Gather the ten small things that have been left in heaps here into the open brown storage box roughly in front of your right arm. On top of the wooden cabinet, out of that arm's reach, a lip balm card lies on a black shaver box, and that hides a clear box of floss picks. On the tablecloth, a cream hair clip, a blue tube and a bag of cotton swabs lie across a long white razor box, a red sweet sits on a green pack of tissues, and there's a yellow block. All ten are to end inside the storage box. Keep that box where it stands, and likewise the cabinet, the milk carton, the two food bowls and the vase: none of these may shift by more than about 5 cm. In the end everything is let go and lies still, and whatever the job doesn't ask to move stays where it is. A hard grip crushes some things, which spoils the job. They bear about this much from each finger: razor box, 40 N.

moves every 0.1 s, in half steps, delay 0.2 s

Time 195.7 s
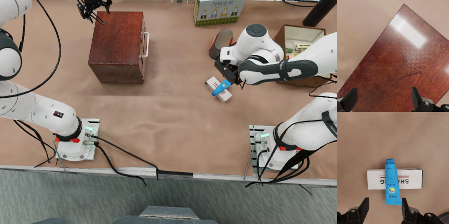C570 R574736377499600500440499580058e642601306 L416691435500600500580500561088e379602323

R480534502500492498500
R482528502500490498500
R482526502500490500500
R482526502500490500500
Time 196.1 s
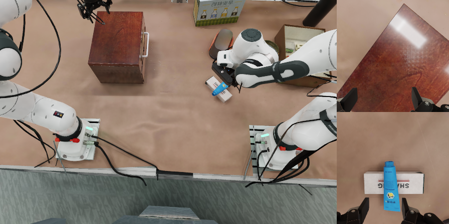C570 R573741377500600500439500579058e638601310 L416691435500600500580500561088e379602323

R482526502500490500500
R484522502498492500500
R486516502498492500500
R488512502498494500500
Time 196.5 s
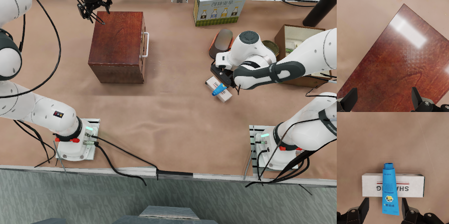C570 R572743376500600501437499578058e636601311 L416691435500600500580500561088e379602323

R488508504500494500500
R488508504500494500500
R488508504500494500500
R490508502
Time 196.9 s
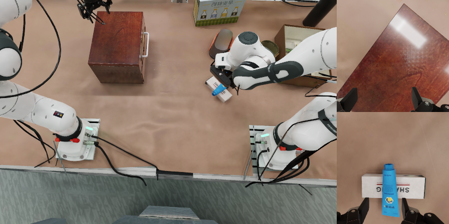C570 R572743376500600500437500578058e635601312 L416691435500600500580500561088e379602323

R494506502
R498504502
hold
hold
